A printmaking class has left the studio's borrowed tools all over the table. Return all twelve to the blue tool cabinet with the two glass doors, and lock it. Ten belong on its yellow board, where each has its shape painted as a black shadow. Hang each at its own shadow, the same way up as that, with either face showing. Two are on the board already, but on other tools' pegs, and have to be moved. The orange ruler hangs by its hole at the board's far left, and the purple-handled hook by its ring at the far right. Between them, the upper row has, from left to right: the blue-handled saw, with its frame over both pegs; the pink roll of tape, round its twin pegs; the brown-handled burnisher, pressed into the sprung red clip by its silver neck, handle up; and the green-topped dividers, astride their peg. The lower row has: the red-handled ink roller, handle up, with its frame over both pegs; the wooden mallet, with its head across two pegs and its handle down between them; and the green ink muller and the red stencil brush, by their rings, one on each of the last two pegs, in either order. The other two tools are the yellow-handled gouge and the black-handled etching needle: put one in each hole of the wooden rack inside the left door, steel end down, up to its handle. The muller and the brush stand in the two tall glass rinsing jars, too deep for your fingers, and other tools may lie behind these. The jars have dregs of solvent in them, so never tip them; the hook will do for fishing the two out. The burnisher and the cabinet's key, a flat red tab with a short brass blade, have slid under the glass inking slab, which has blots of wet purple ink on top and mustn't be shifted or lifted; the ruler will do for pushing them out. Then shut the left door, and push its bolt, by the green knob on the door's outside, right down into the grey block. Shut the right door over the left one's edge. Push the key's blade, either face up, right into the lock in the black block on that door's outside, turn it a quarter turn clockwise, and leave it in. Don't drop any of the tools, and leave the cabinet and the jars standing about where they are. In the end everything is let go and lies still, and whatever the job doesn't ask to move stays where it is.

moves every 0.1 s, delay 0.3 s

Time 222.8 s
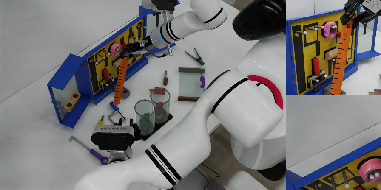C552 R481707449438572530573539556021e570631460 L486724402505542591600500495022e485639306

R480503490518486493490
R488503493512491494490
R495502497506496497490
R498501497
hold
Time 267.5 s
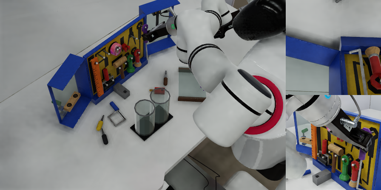C552 R546717483410542488487500599023e654657459 L500718484445569548434499425013e525642400

L497501503
L498500502
hold
hold
hold
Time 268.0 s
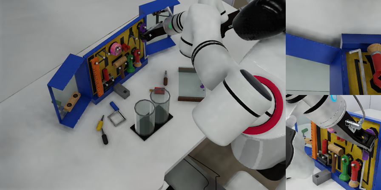C552 R546717483410542488487500599023e654657459 L499719486445568548433499426013e527640401

hold
hold
hold
L500500500500499500514
L500500500500499500511
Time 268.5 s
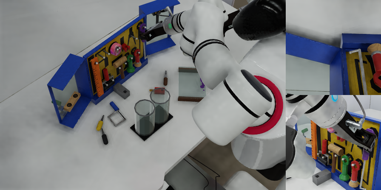C552 R546717483410542488487500599023e654657459 L499719486445568548434500425013e528639401

L500499500500500500507
hold
hold
hold
hold
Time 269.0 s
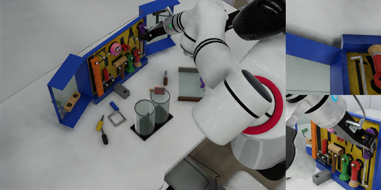C552 R546717483410542488487500599023e654657459 L499719486445568548434500425022e528638401

hold
R501502501506498498500 L507496494
R501503503512497497500 L514493488
R501505505520495494500 L512492488499503501500
R503508507526493491500 L508492489498505501500
